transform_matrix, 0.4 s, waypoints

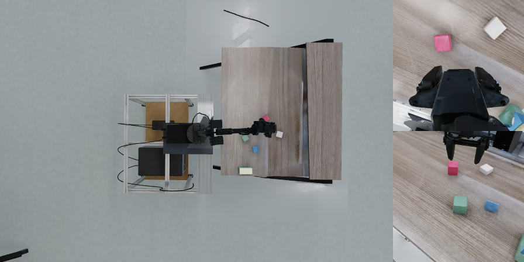R 317 29 84, -1 2 -100, 46 -89 -2, 50. Camera 55 17 1978, -3 0 -100, 100 1 -3
matrix: 0.889 0.458 -0.012 0.317 0.458 -0.889 0.018 0.029 -0.003 -0.022 -1.000 0.084; gripper: 0.050

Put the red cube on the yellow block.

matrix: 0.835 0.550 -0.009 0.336 0.550 -0.835 0.006 0.069 -0.004 -0.009 -1.000 0.063; gripper: 0.051
